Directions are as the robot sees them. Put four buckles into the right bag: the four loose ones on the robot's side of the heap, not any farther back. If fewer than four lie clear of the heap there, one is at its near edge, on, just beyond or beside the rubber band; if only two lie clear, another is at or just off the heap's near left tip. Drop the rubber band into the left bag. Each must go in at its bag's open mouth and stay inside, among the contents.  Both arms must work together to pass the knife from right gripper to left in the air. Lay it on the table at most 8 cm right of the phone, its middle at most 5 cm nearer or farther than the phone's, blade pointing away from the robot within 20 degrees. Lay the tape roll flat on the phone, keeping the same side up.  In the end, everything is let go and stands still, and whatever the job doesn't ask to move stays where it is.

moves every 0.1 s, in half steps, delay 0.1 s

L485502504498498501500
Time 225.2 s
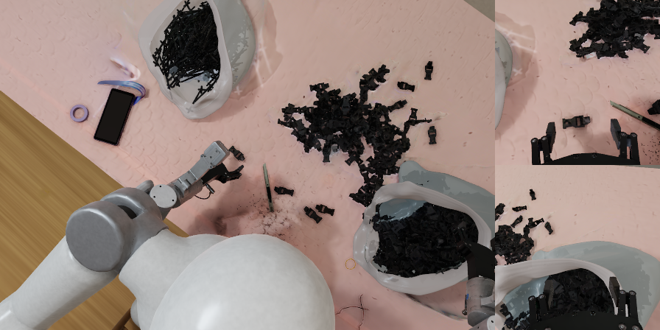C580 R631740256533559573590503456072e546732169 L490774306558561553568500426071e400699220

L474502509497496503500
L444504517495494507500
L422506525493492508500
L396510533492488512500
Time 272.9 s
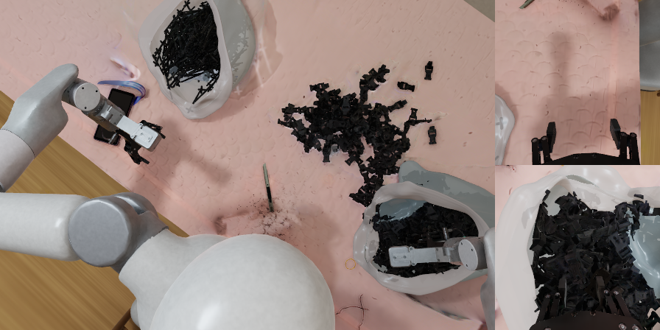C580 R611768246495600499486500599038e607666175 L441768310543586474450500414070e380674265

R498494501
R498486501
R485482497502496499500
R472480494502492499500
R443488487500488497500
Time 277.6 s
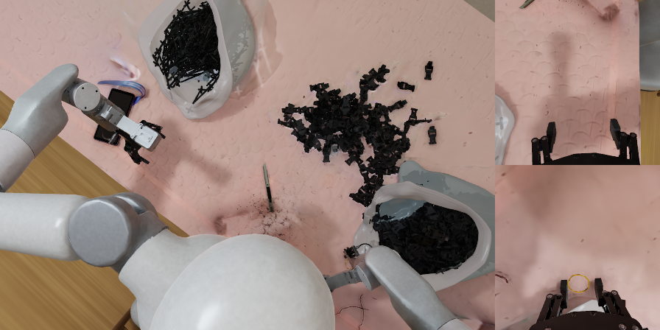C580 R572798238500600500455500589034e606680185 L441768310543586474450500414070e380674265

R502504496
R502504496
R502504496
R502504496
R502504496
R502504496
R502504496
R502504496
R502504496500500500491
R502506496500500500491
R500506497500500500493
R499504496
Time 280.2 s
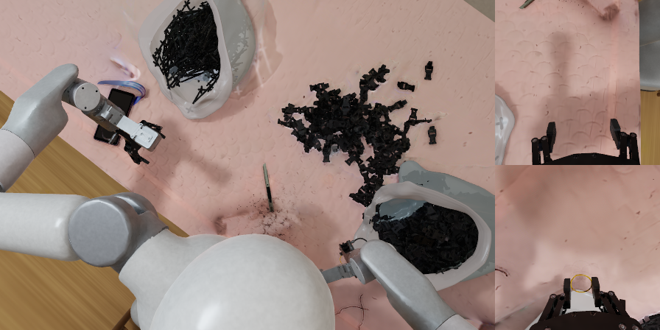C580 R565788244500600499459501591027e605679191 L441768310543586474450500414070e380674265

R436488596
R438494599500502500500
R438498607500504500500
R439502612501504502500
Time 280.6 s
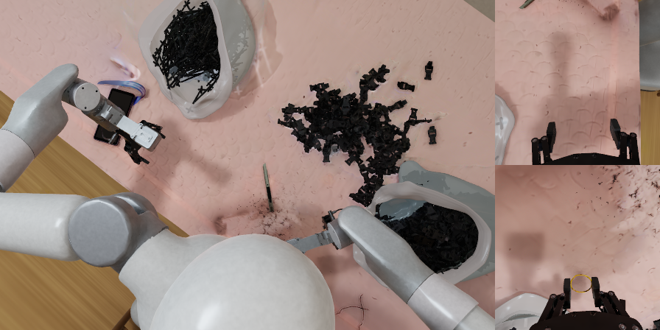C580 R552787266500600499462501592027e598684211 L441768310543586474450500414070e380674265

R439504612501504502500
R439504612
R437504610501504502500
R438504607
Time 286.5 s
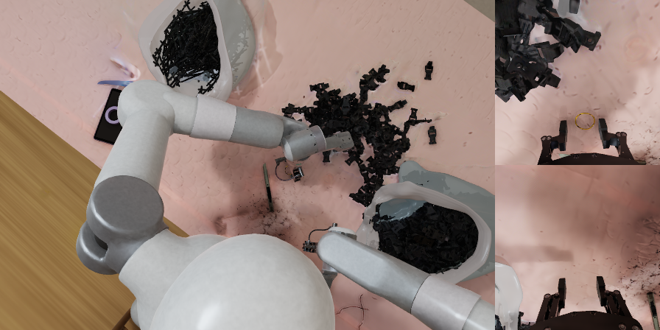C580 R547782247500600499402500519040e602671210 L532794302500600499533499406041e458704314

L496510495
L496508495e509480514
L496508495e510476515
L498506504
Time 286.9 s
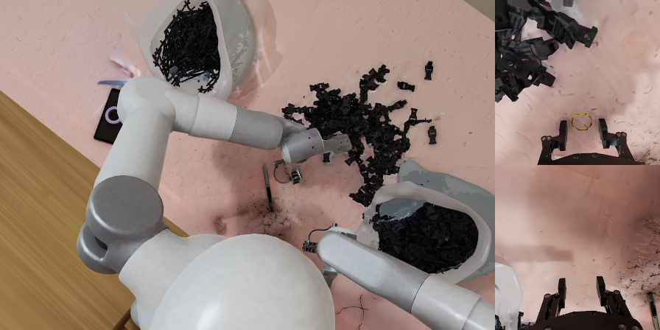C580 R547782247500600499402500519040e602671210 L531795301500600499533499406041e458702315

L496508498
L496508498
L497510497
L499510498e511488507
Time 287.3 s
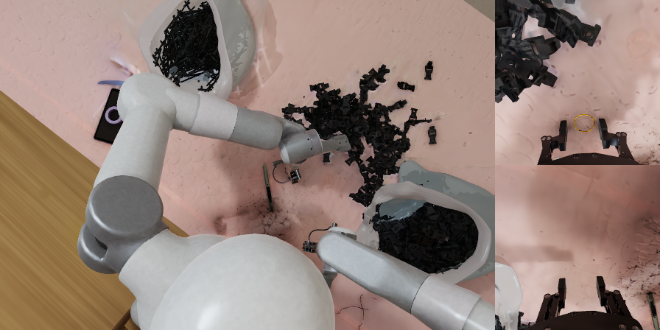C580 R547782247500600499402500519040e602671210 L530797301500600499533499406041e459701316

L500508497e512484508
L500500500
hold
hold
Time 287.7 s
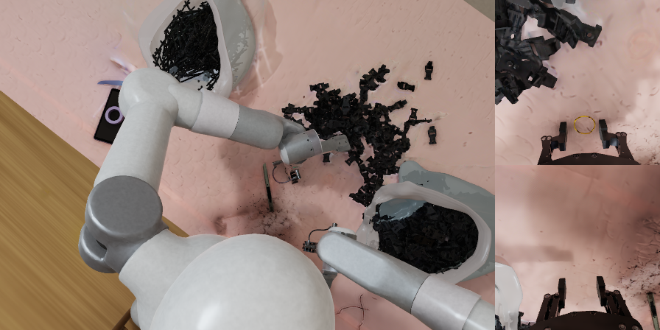C580 R547782247500600499402500519040e602671210 L530797301500600499533499406041e460699317

hold
L500502500500500500492
L500506500500500500492
L502504499500500500495
L500504497
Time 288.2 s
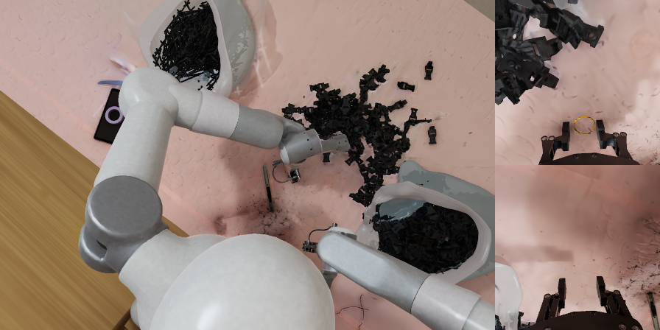C580 R547782247500600499402500519040e602671210 L530797302500600500533500406033e460699317

L499504496
L499504496
L499504496
L499504496
L499504496
L499504496
L499504496
L499504496503500500500
L499504496503500500490
L499506496500500500490
L497506497498500501494e507492505
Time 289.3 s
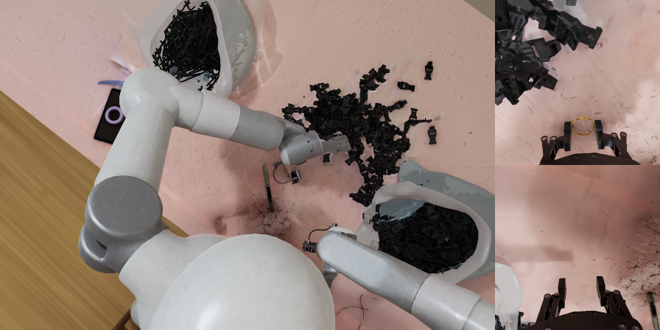C580 R547782247500600499402500519040e602671210 L531798301501600500533500406026e460699317

L497504500e507492505
L496504501
L496504501
L496504501
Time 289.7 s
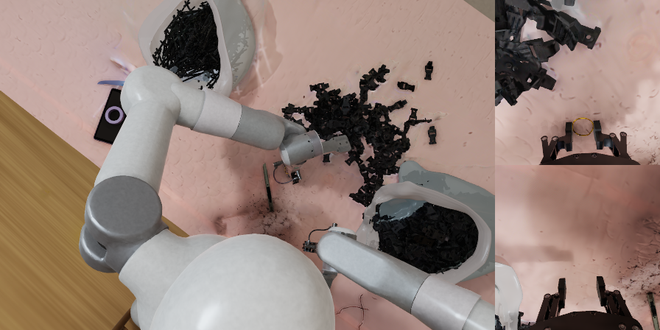C580 R547782247500600499402500519040e602671210 L530798301500600500533500406026e460698318

L497504500
L497504500
L496504501
L496494501501500502495
L496484501501500502507
L490464513502500499500
L483448527502498496500
L466438550502496493500
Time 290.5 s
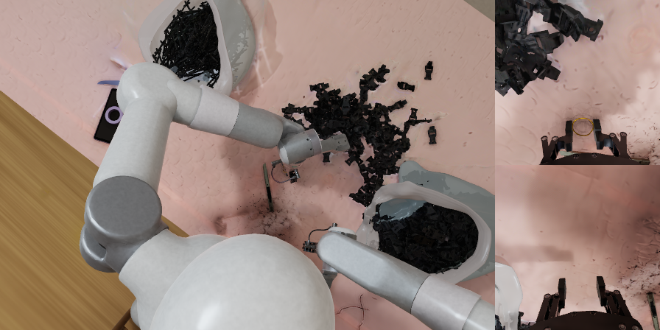C580 R547782247500600499402500519040e602671210 L528792303500600501534501406026e456695320

L453434566502494493500
L440434582504492492500
L437434584504492492500
L431436589505492493500e410438503
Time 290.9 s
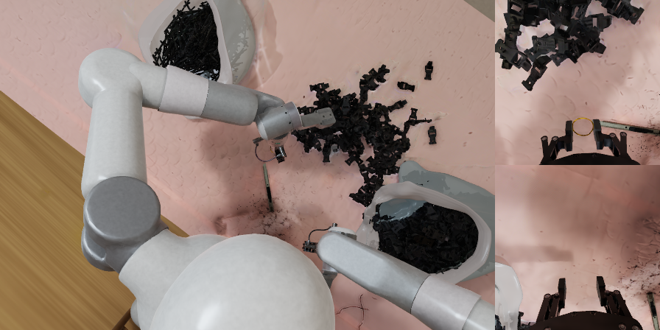C580 R547782247500600499402500519040e602671210 L516779318505600502538500408026e440685323

L434436590504492492500e415440497
L432436591505492493500
L432436591505492493500
L434440590505492491500
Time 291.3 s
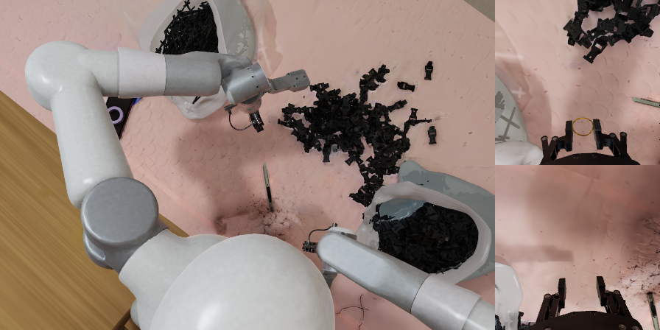C580 R547782247500600499402500519040e602671210 L500766337510599505543500410026e422674320

L429442591505490491500
L426454593505490493500
L426464596505490493500
L424482597505490493500
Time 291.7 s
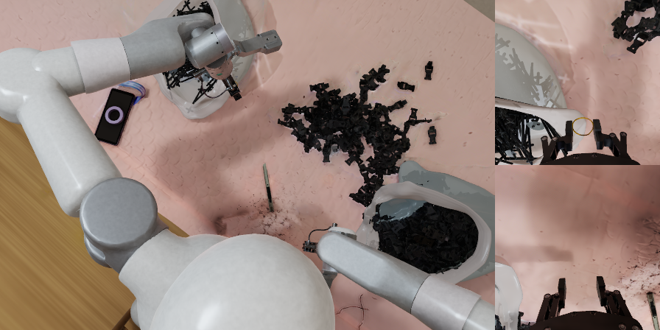C580 R547782247500600499402500519040e602671210 L488758353515599508548500412026e412669316

L421494600505490493500
L422514594505490493500
L423528593505490493500
L434540577505492496500
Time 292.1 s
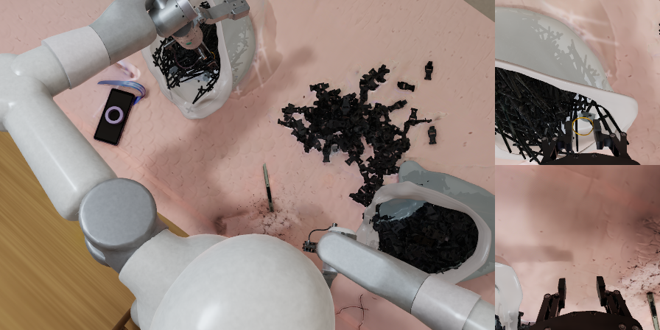C580 R547782247500600499402500519040e602671210 L471761375520597513554501416026e408668314

L444546564503492497500
L466538541
L474526529502496499500
L492512512502498499518
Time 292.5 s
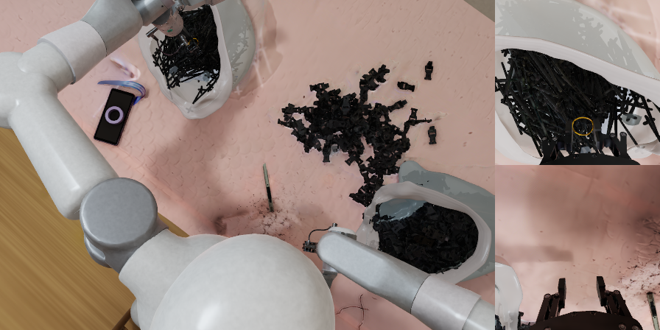C580 R547782247500600499402500519040e602671210 L464767383521597516557501418029e410669315

L497506503500500500518
L503502500500502500512
hold
hold
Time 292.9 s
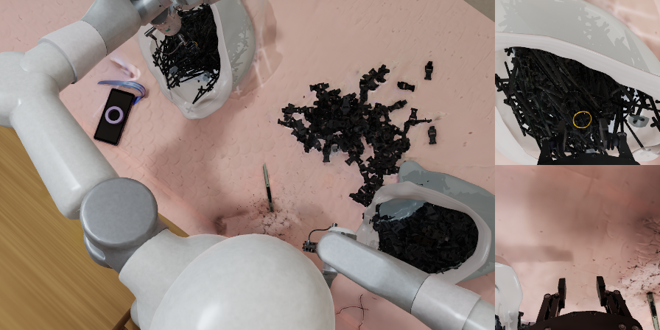C580 R547782247500600499402500519040e602671210 L464768383521597515557501418043e410669315

hold
R489502509502496499493 L505492496500504500500
R480502519504492499493 L505484491499506498500
R455504539507486499495 L514470473502518496500
R440506553507482499500 L518460459505532493500
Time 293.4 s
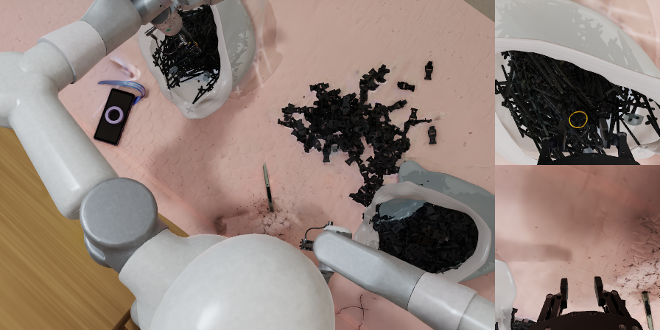C580 R544783251501600502401500514034e599673215 L465765381523596514551501414043e408668313

R419508571510474500500 L531458436506548488500
R409508579513470500500e445538572 L537460421506558485500
R410506573511472501500e447538561 L542472409503564485500
R420508560510478502500 L544482405500566484500
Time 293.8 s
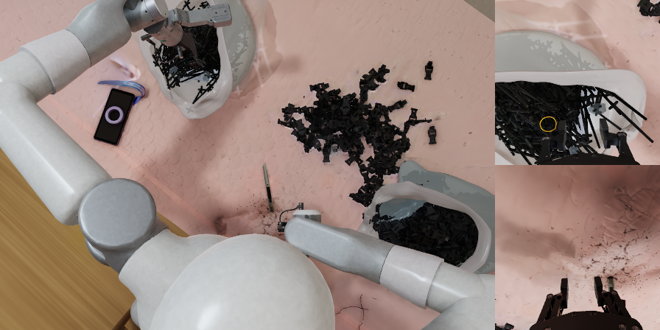C580 R526784267500599511400500494034e590678228 L474757363538592503506501400043e402665308

R444506545507484502500 L546494401497568484500
R461504529504490502500 L544500402497566484500
R483502514 L542510402495566484500
R491502505e497516497 L543518401493566485500
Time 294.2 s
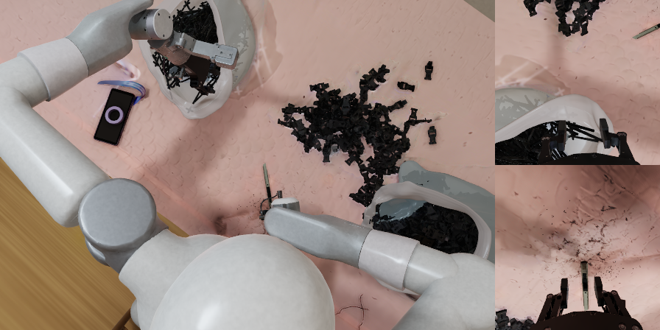C580 R520785272498599514401500488034e586681233 L482757345545588483463501407043e402665308

Re501518492 L539524414491558489500
L533526427491552492500
L522520451495536494500e527528517
L515514467496522495500e516524510
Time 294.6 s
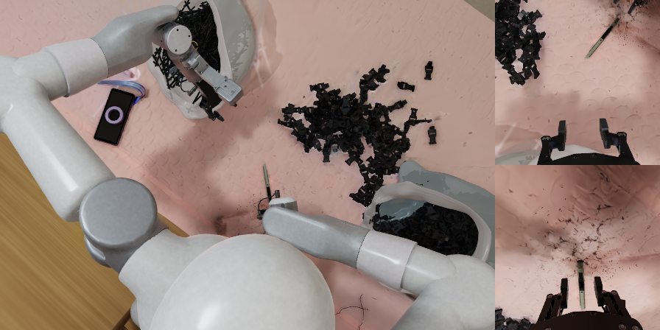C580 R519785272498599514401500487034e585683232 L489761330541583462432501427043e407668313

L506508485496510498500
L502504496
hold
hold
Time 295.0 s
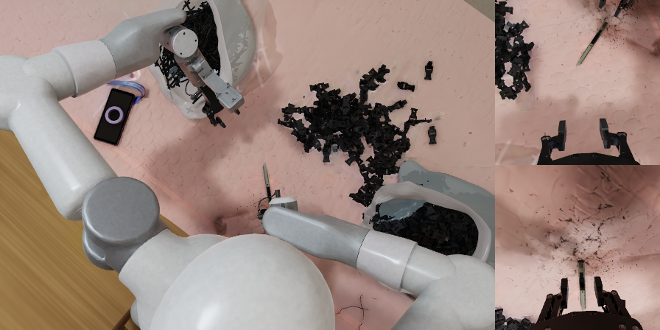C580 R519785272498599514401500487034e585683232 L490763329540582459429500430043e409670314

hold
hold
R500504503500500500486
R499510506500500500486
R496522511500498500491
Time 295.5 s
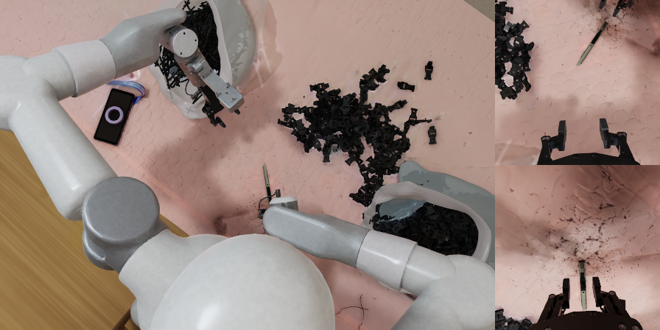C580 R520786273498599514401500488022e585684232 L490762329540582459428500430043e409670314

R493532513
R493538516e482536499
R491540518e480542498
R488536510
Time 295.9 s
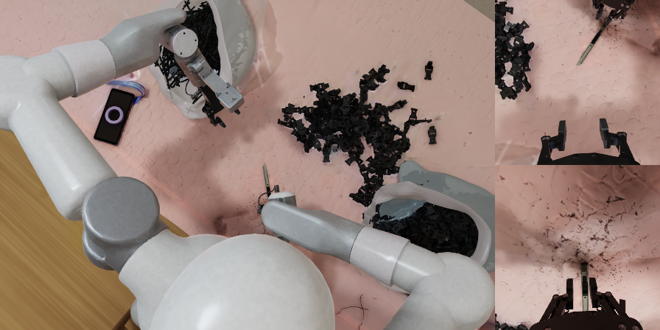C580 R519793277498599514401500487020e582688233 L490762329540582459428500430043e409670314

R489530506498498501500
R494522502
R496516501e494526489
R496510501e497526487
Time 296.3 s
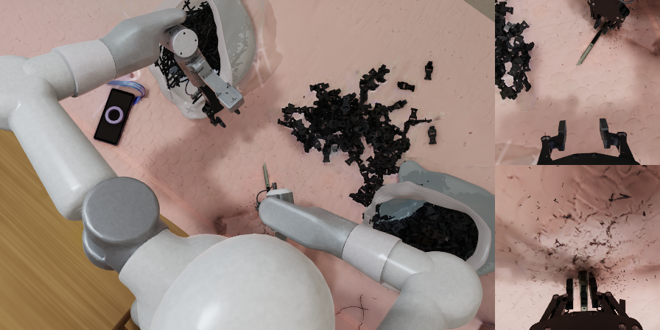C580 R518797278498599514401500485020e580692233 L490762329540582459428500430043e409670314

R497510497
R500506497
hold
R502502499500500500481
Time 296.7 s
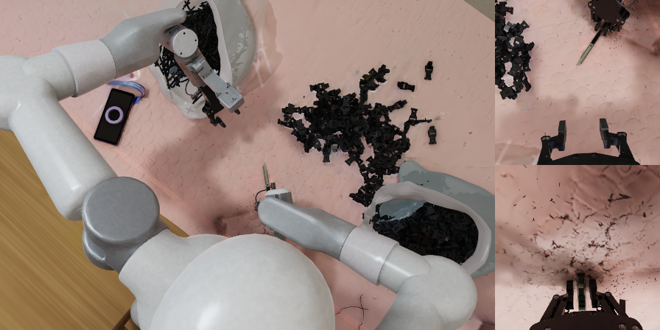C580 R518798278498599514401500486016e579695231 L490762329540582459428500430043e409670314

R502502499500500500481
R502502499500500500490
R500500500500500500490
R500500500500500500490
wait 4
R500494500 L508500491500506500488
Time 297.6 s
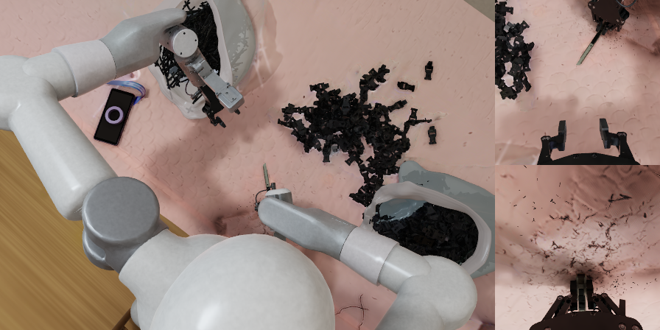C580 R518798278498599514401500486011e579694231 L490762329540582459428500430043e410671314

R500488500 L516500482501512502488
R500470500 L535500464503524500492
R498454501 L547498449503534500500
R498436501506496501490e526486484 L562498434503546500500
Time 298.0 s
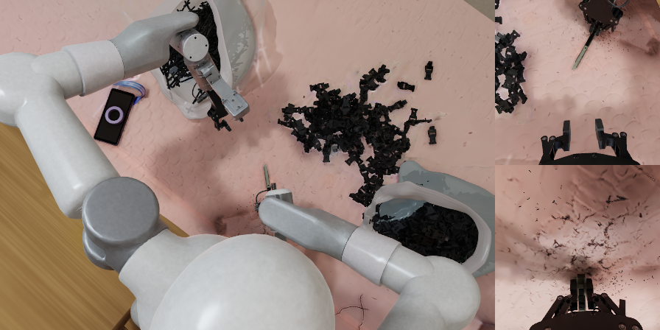C580 R518792277498599514401500486011e582692230 L497763320530583453416500446032e417673318

R497426500510494502490e530482480 L570500425503552500500
R495428497511494504490 L567500427502548499500
R499432498511494501490 L556500439501542502500
R500450500508494501490 L538500459501528502500
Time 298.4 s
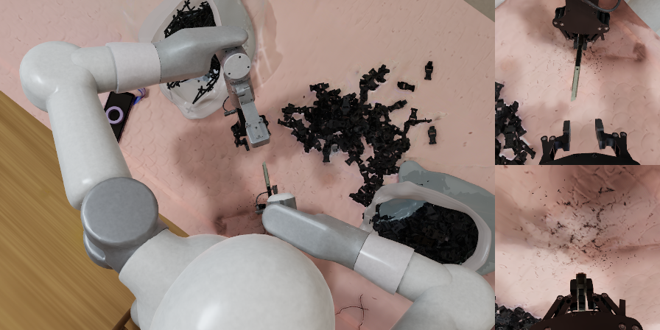C580 R518779276496598520402500482011e586688228 L509763307514584447403500474032e428677322

R498464501506496501490 L528500475502518499500
R498480501 L510500490502508499500
R498490501 L503500497e509488505
R500496503 Le507486505
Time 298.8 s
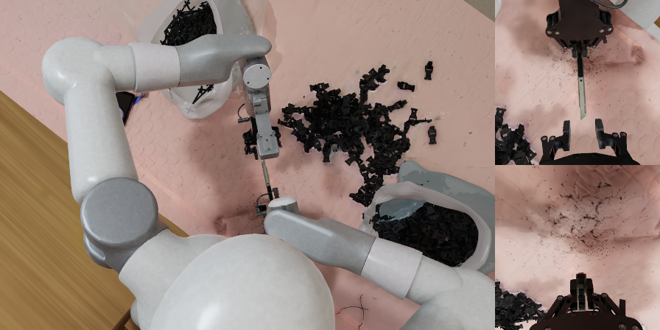C580 R518776276496598521402500480011e588686227 L511763305511584447402500480032e433677324

R500496503
R498496504
R498496504
R498496501
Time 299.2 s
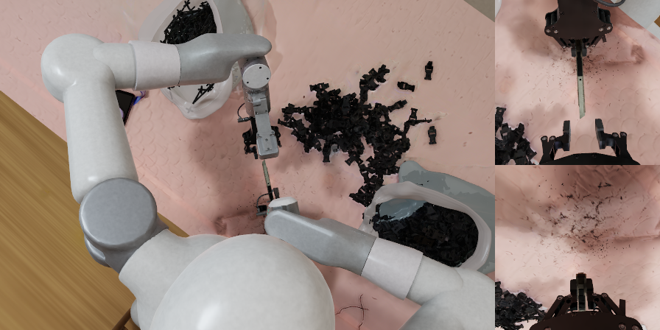C580 R518776276496598521402500480011e588686227 L511763305511584447402500480032e434676324

hold
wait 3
L502504496
L501510492
L501522482
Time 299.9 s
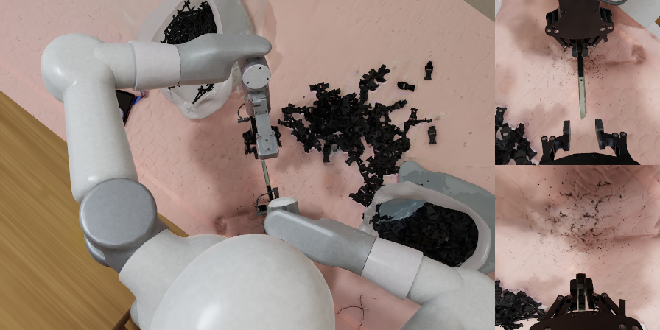C580 R518776276496598522402500480011e588686227 L512764304512584447402501480032e434676324

L498532476e515500503
L500536472e518500503
L500534474
L501528479
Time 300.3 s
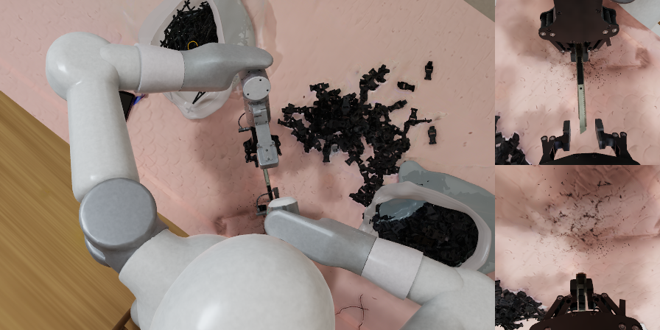C580 R518776276496598522402500480011e588686227 L512770300512584447402501480032e436677325

L499522483
L500514490
L501510494
L499506498500500503468
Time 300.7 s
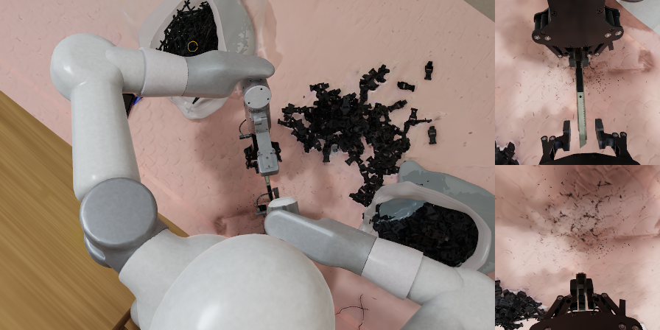C580 R518776276496598522402500480011e588686227 L512773297511584447402501480026e437678325

L498504501501500502468
L498502501500500500480
L498502501500500500490
L498502501500500500490
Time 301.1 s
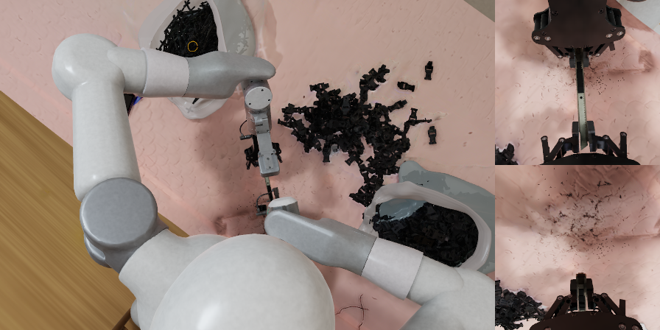C580 R518776276496598522402500480011e588686227 L512773297511584447402500480011e437679325

L498502501501500502490
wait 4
R500502500500500500525
R500502500500500500525
R500500500500500500521
R500500500500500500506 L503498497
hold
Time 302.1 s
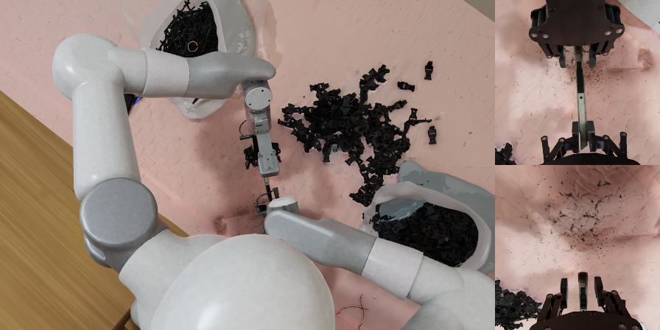C580 R518776276496598522402500480035e588686227 L512774297510585448402500480011e437679325

hold
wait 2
R500494500 L499498508
R500488500 L497498518
R506476498498502501500 L485500538500502500490
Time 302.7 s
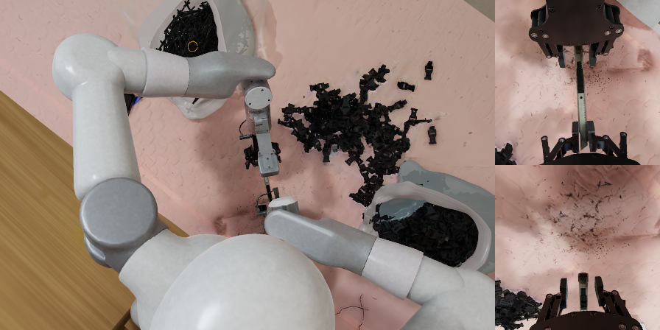C580 R518775276496598522402500480035e589685227 L512774298510584447402500481011e437678325

R513468494497504500500 L472500551503506500490
R533464486496508498536e520452496 L444502558508512501490
R545464479492512499536e526442491 L421502559511520501490
R567468474489516496524 L398504552513526503490
